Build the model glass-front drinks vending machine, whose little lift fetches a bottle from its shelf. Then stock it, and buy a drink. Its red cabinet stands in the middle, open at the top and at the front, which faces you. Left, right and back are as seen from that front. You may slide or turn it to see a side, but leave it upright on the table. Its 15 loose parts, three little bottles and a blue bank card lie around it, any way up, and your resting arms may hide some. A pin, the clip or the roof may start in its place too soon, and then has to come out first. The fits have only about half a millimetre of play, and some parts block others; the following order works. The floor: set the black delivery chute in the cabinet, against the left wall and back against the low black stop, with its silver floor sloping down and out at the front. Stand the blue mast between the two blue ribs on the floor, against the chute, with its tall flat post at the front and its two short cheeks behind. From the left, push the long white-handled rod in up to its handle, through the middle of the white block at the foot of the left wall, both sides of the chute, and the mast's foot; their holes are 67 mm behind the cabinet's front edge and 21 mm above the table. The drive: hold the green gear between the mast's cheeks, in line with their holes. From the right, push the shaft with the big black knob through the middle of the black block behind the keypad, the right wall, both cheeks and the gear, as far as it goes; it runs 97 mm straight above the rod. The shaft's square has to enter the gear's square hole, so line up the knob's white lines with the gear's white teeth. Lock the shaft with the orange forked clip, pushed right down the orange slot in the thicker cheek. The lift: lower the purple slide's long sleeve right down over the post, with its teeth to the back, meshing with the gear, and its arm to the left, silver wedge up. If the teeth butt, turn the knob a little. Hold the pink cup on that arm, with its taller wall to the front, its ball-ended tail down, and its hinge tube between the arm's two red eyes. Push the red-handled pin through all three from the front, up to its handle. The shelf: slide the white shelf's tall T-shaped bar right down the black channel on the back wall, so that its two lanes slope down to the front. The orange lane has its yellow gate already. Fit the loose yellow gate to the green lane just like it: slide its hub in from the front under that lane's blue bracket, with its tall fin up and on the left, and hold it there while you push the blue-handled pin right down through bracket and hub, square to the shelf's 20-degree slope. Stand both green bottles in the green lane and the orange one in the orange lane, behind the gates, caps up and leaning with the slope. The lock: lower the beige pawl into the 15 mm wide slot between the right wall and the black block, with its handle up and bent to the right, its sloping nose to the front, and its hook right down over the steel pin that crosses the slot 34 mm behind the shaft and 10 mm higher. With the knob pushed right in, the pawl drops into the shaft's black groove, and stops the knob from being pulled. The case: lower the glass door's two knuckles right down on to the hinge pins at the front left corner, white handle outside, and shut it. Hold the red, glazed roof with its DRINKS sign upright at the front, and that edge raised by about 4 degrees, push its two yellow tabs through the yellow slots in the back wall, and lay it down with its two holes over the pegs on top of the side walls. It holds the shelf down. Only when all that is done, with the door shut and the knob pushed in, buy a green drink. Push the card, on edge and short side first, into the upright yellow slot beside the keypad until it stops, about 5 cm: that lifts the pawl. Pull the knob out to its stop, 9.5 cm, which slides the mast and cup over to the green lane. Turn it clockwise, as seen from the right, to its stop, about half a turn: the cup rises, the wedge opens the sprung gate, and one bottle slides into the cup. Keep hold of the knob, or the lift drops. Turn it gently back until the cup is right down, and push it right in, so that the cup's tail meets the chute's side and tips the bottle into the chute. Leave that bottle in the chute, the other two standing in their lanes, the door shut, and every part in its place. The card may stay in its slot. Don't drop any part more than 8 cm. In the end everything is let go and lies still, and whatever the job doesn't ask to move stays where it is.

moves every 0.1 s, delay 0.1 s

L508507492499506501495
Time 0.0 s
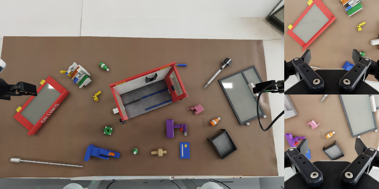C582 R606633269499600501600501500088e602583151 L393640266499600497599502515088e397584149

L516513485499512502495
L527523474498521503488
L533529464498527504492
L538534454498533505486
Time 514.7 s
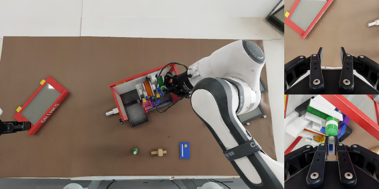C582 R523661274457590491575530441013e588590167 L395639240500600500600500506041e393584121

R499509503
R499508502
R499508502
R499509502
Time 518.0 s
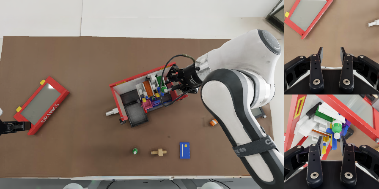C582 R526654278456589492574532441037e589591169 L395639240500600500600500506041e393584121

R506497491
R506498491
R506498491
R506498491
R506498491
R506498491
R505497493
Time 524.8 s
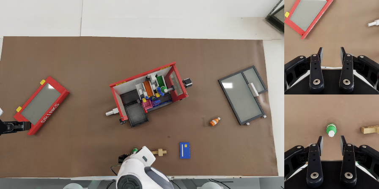C582 R490700201500600503600500494036e584584145 L395639240500600500600500506041e393584121

hold
hold
hold
hold
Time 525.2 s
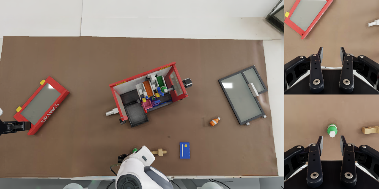C582 R489700201500600503600500494036e583584145 L395639240500600500600500506041e393584121

hold
R501503500
R501506500
R501508500
R501509500
R501510501
R502510501
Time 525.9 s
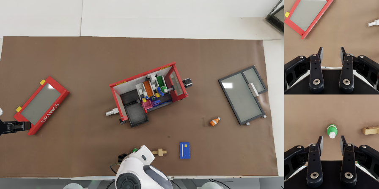C582 R489702201501600502600499494036e583585146 L395639240500600500600500506041e393584121

R502510500
R503511500
R503510499
R504510499
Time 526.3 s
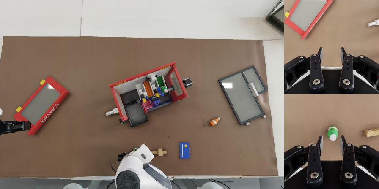C582 R489704202501600502600499494036e581585147 L395639240500600500600500506041e393584121

R504511498
R504510498
R505511498
R505511498
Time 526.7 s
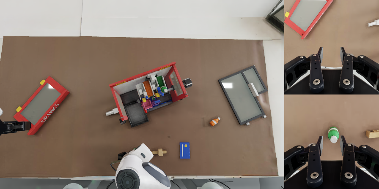C582 R489706202501600502600499494036e580586148 L395639240500600500600500506041e393584121

R505510498
R505511498
R505511498
R505510498
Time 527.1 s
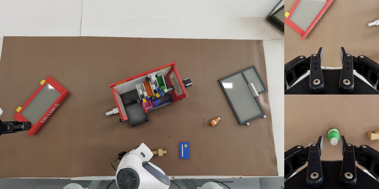C582 R488709202501600502600499494036e579586149 L395639240500600500600500506041e393584121

R505508498
R505505498
R505503498
R505502498
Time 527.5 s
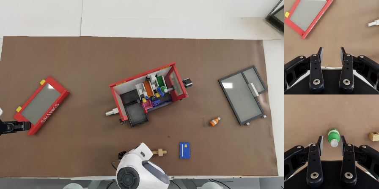C582 R488711202501600502600499494036e578587150 L395639240500600500600500506041e393584121

R505502498
R505502498
R505500499
R504498499
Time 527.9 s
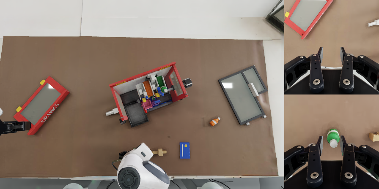C582 R489712202501600502600500494036e578587150 L395639240500600500600500506041e393584121

R503497500
R502496500
R502496500
R502496500
R502496500
R502496500
R502496499
R503497499
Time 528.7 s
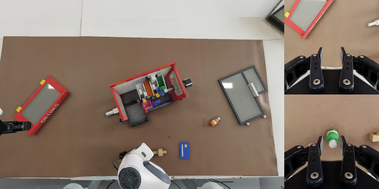C582 R489712202500600503600500494036e579586150 L395639240500600500600500506041e393584121

R502499499
hold
hold
hold
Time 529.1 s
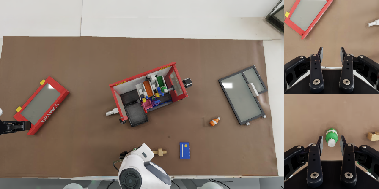C582 R490711201500600503600500494036e579586149 L395639240500600500600500506041e393584121

hold
R500500500499501500464
R500500500499501500464
R500500500499501500464
R500500500499500500480
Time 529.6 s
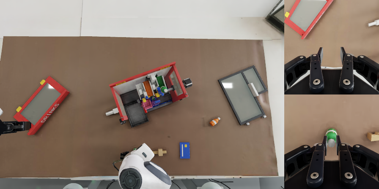C582 R490711202500600503600500493014e579586149 L395639240500600500600500506041e393584121

R500500499499500500486
R500500499499500500486
R500500499499500500486
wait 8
R500486499
R500472499
R504453508501499500490
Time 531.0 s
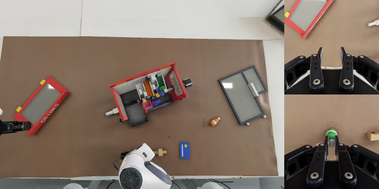C582 R490711201500600502600500493014e580586148 L395639240500600500600500506041e393584121

R507439518503498500490
R512428530504497501490
R516424538505497502490
R519425544505497502490
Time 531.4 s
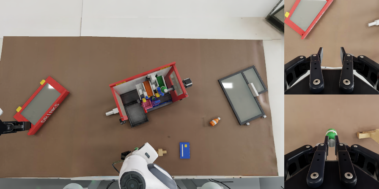C582 R493694207500600505600500494014e586584144 L395639240500600500600500506041e393584121

R520427546505497502490
R520430548506496501490
R519432550506496501490
R520436554507496501490
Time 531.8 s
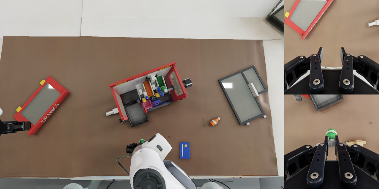C582 R500672220497599510600504496014e593582139 L395639240500600500600500506041e393584121

R522440557508496500490
R522448556508496500490
R522455554508496499490
R521462552508496499490
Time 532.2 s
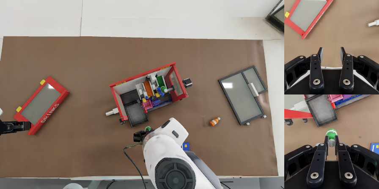C582 R506655235493598516600507500014e595582139 L395639240500600500600500506041e393584121

R521466552507497498490
R519472551507497498490
R518477550507497498490
R515484547506497498490
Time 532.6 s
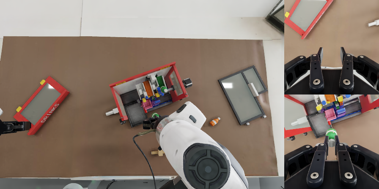C582 R513644247490597522599510503014e596582140 L395639240500600500600500506041e393584121

R512489545506497497490
R509493543506498498490
R507494541506498498490
R507496540506498498490
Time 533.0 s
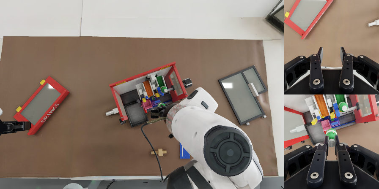C582 R519640257489596525599510505014e595582143 L395639240500600500600500506041e393584121

R507496540506498498490
R507497540506498498490
R507499541506498499490
R507502540506498499490
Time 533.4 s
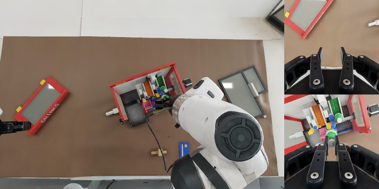C582 R522639264488595528599510507014e595583145 L395639240500600500600500506041e393584121

R506504540506498499490
R503509535505498499490
R500514531504498499490
R496520526503499499490
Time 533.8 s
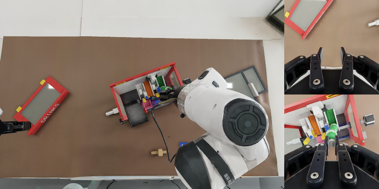C582 R525641271488594531599510508014e594583148 L395639240500600500600500506041e393584121

R494525523503499499490
R492533523503499499490
R492539522503499499490
R495531518
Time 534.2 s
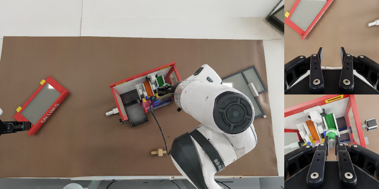C582 R524647276488594532599510508014e592584151 L395639240500600500600500506041e393584121

R497520514
R498509511
R499503509
R499501508
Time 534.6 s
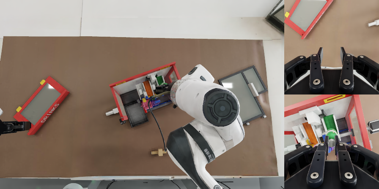C582 R523653278488594532599510508014e591585153 L395639240500600500600500506041e393584121

R499501508
R499501508
R499501508
R499501508
R500502507
R500503506
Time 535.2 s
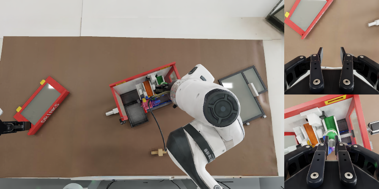C582 R523653278487594533599510509014e590585153 L395639240500600500600500506041e393584121

R500504504
R500503503
R500502503
R500502503
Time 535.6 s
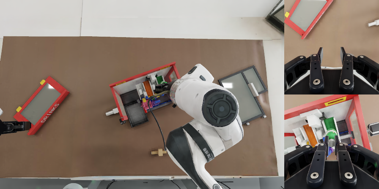C582 R523653279488593533599510509014e590585154 L395639240500600500600500506041e393584121

R500502503
R500502503
R500502503
R500502502
R500501502
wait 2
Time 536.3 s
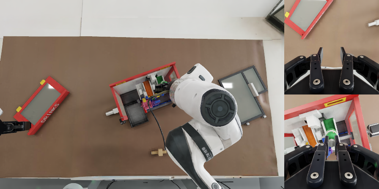C582 R523654279488593534599509509014e590585154 L395639240500600500600500506041e393584121

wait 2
R499502501
R498505502
R497506503
R497508503
R497509504501501500490
R497508503
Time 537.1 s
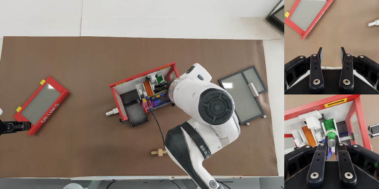C582 R522655280488593534599509510014e590585155 L395639240500600500600500506041e393584121

R497509502
R498509501
R498509500
R499509500
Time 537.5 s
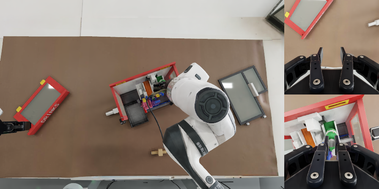C582 R522658282488593535599509510014e589586156 L395639240500600500600500506041e393584121

R499510501
R499509501
R499509501
R499510501
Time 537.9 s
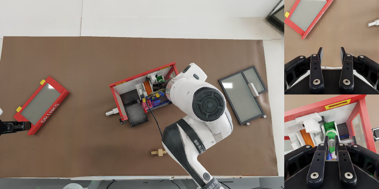C582 R521660283488593535599509510014e588586157 L395639240500600500600500506041e393584121

R499509501
R499509501
R499510501
R500509501
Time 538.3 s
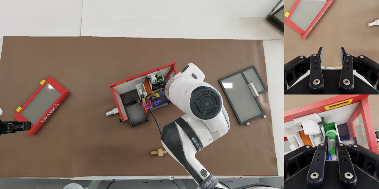C582 R521662283488593535599509510014e588587158 L395639240500600500600500506041e393584121

R499511501
R500500500500500500490
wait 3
R500500500500500500524
R500500500500500500524
R500500500500500500524
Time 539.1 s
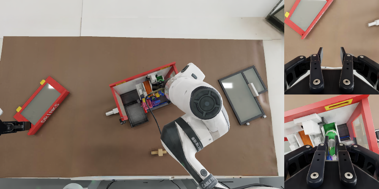C582 R521662283488593535599509510019e588587158 L395639240500600500600500506041e393584121

R500500500500500500515
hold
hold
hold
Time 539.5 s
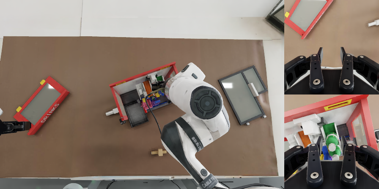C582 R521662284488593535599509510038e588587158 L395639240500600500600500506041e393584121

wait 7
R501493497
R502485494
R503478492
R505472489
R507470485
R508469483
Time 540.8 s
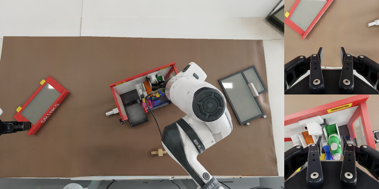C582 R521658283487592536599509511038e588586157 L395639240500600500600500506041e393584121

R507477485
R506485489
R504493492
R504497493
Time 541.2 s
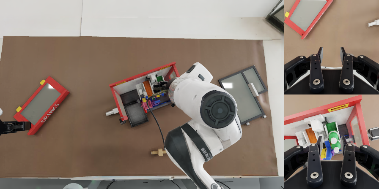C582 R521652281487592536599509511038e590585154 L395639240500600500600500506041e393584121

R504498494
R504498494
R504498494
R504498494
R504498494
R503497495
R502496496
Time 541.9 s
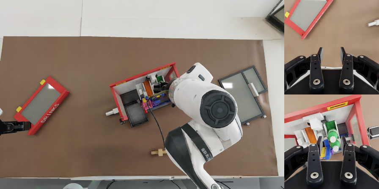C582 R522652280488593535599509511038e590585154 L395639240500600500600500506041e393584121

R501497497
R500498498
hold
hold
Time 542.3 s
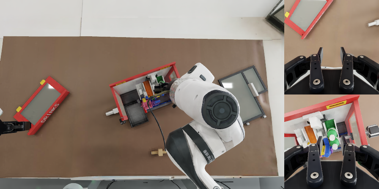C582 R523651279488593535599509510038e590585153 L395639240500600500600500506041e393584121

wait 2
R511495496496503500500
R522490492492507500500
R538484488487512500500
R547479484483517502500
